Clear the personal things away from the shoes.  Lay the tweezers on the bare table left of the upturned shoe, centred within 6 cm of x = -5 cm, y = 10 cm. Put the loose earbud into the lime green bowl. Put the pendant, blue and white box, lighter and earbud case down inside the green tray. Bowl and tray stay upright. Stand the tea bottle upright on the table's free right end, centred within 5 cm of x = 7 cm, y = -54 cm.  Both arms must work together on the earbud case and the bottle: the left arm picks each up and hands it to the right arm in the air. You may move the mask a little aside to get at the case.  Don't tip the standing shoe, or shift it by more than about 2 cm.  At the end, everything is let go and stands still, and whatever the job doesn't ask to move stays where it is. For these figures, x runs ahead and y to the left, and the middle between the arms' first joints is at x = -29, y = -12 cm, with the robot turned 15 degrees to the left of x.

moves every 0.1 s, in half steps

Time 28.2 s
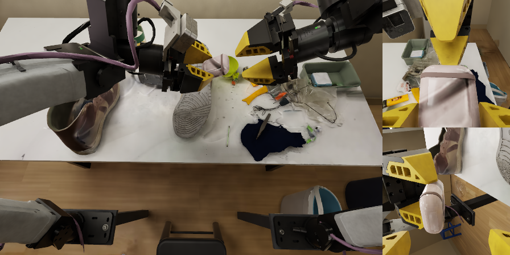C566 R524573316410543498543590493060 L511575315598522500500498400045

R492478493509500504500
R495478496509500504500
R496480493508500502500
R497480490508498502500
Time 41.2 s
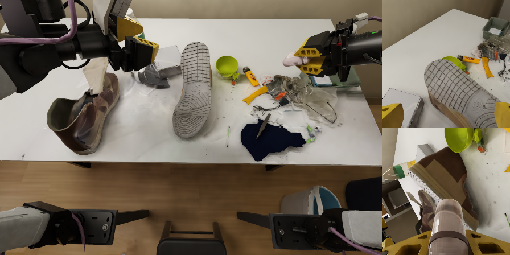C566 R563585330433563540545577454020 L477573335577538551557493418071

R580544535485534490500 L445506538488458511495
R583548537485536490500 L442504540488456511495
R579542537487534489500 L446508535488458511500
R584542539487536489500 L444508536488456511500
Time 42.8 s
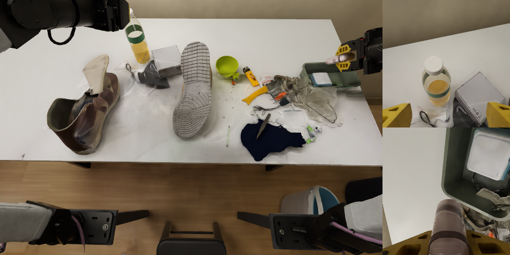C566 R607604347480584551516554417020 L454573359523555580596498473058

R586532534489538488500 L479560554489482506500
R582532531489536488500 L486560559491488505500
R565526520493528490500 L488542545495490503500
R558526515494520492500 L487522527499492503500
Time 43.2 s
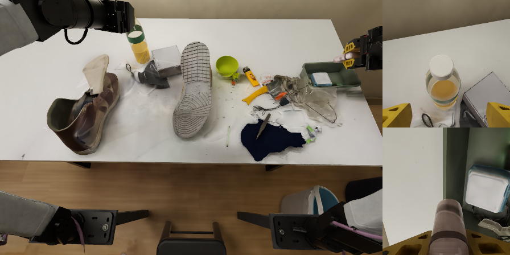C566 R615607351491587549508550414020 L453581366519560578597499477058

R553526515495514496500 L489504513501492502500
R553528519498512496500 L488500511503492501500
R549530515496510497500 L489504508501492502500
R542526512496508497500 L488506507499492503500
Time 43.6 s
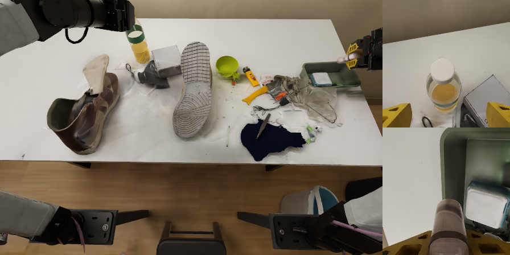C566 R620609353493587549505549413020 L453580367519558579597499477058

R539520513498506496500 L488508507499494503500
R535520511498506496500 L488508504499494503500
R534522509498506496500 L488508504498494501500
R534524509496506497500 L488510504496494502500
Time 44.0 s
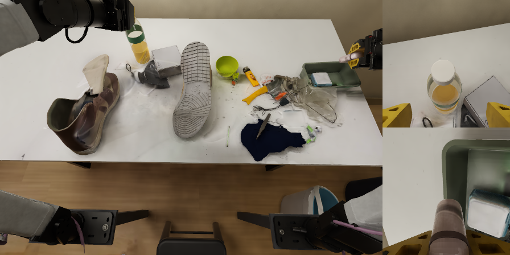C566 R622610354494587549504549413020 L453580367519558579597499477058

R532522510498504496500 L488510504496494502500
R529518507 L488510504496494502500
R522516504 L488510504496494502500
R521516505 L488512504496494502500
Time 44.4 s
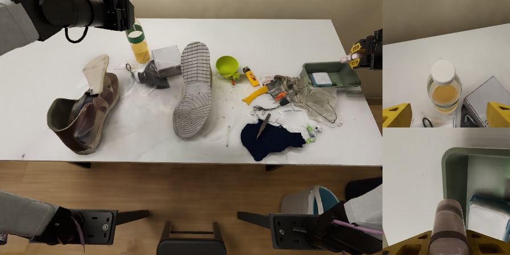C566 R624610354494587549503549413020 L453580367519558579597499477058

R521516505 L488512504496494502500
R521516505 L490512503496494502500
R519516506 L490512503496494502500
R521516505 L490512503496494502500
R519516506 L490512503496496502500
R521516505 L492512502496496502500
R521516505 L492512502
R519516506 L494512501
R519516506 L494512501
R521516505 L494512501
R521516505 L494512501
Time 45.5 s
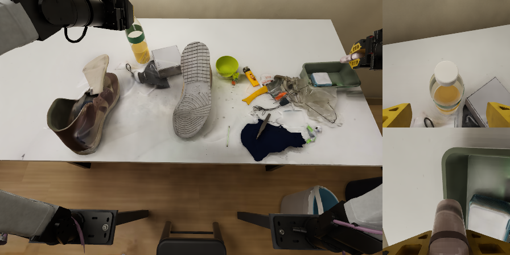C566 R624610354494587549503549413020 L452580367518558580598499479058

R521516505 L496512500
R519516506 L496510500
R519516506 L497506499
R518514504 L499504498
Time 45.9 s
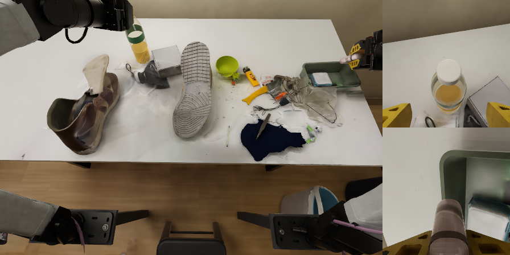C566 R624611354495587548503549413020 L452581367517558579598499480058

R516508505 L499504498
R516506505 L499504498
R516506505 L499504498
R514508504 L499504498
R514508504 L500504500
R511508503
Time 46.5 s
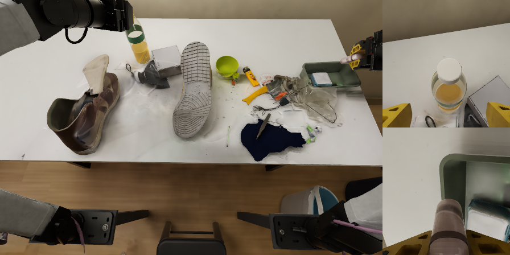C566 R625612355495587548503549413020 L452581367517559579598499480058

R509506504
R509506504
R509506504
R509506504
R509506504
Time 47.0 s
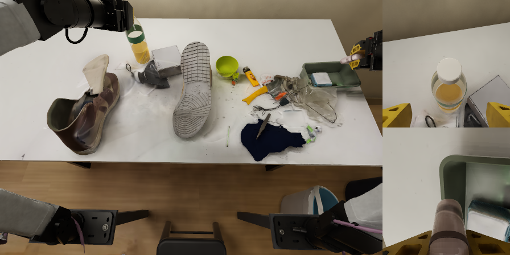C566 R625612355495587548503549413020 L452581367517559579598499480058

R508504502
R505502502
hold
hold
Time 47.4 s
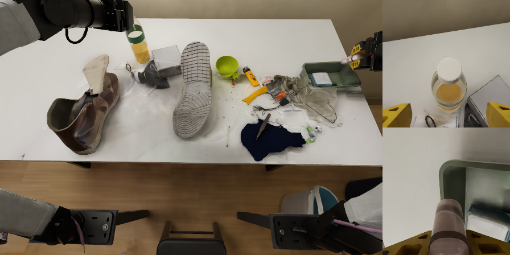C566 R626612355496587548503548413020 L452581367517559579598499480058

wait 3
R500520500
R500540500
R500542500
R497554495
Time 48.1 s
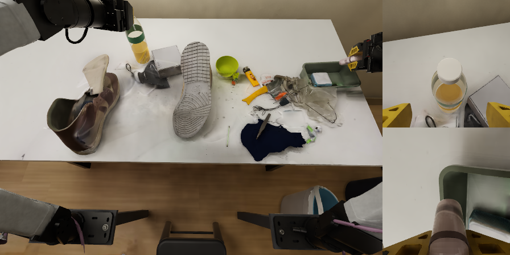C566 R627615356497587549503550413020 L452581367517559579598499480058

R497552495
R497548495
R497540495
R497536495
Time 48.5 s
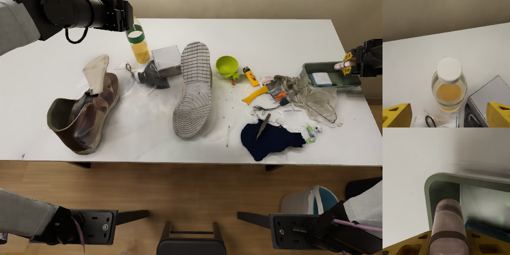C566 R627621356497587549503549413020 L452581367517559579598499480058

R496532493
R495532491
R495534491
R495534491
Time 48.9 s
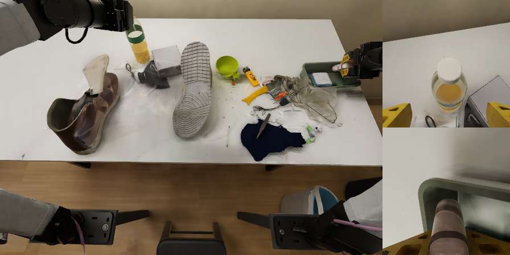C566 R627623357497587550504550413020 L452581367517559579598499480058

R495536491
R494530489
R494524489
R494518489
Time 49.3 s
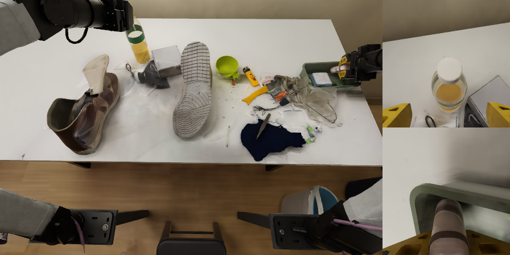C566 R627625357497587550504550413020 L452581367517559579598499480058

R494516489
R493516488
R493516488
R494514489
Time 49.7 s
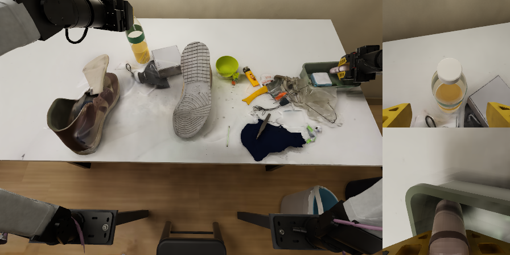C566 R627626356497587550503550413020 L452581367517559579598499480058

R495510491
R495510491
R495510491
R495510491
R495510491
R496508493
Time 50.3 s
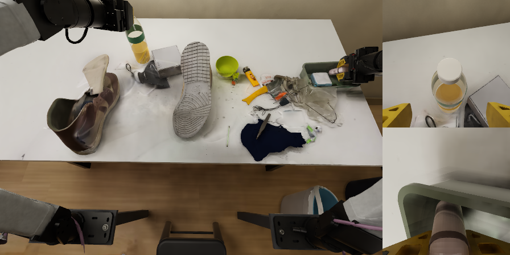C566 R626627356496587549503549413020 L452581367517559579598499480058

R498504496
hold
hold
R499502498498500501514
R499502498498500501514
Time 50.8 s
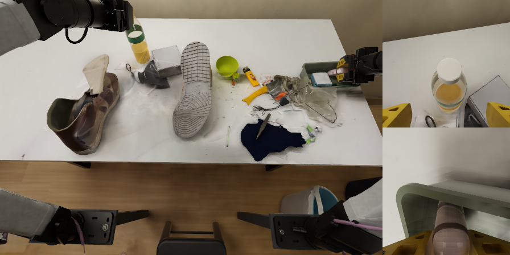C566 R626627356496587549503549413024 L452581367517559579598499480058

R499502498498500501509
hold
hold
hold
R500482491
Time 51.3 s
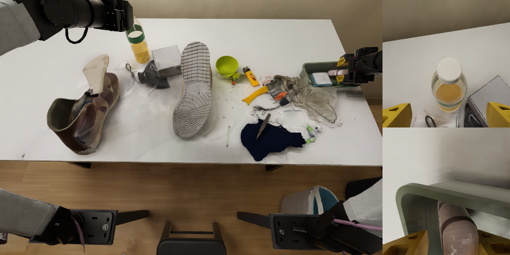C566 R626627355496587548503549413033 L452581367517559579598499480058

R501464484
R500444479
R501422481
R501388484505500497500
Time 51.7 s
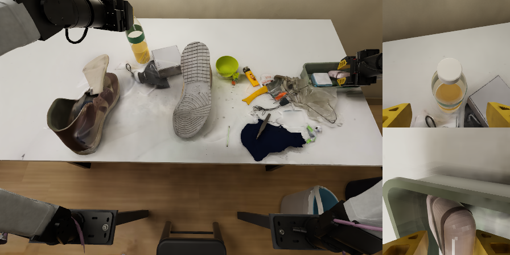C566 R626626352495589544502545411033 L452581367517559579598499480058

R502360490507500496500
R491362480503494494500
R479382464496486493500
R460430433483478493500
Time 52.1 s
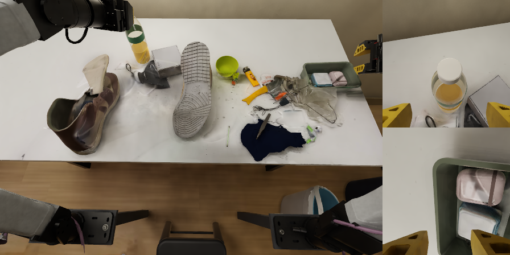C566 R626610350496589545506546411033 L452581367517559579598499480058

R449464416473470492500
R453480425477474492500
R449488421475470491500
R443490417474466489500
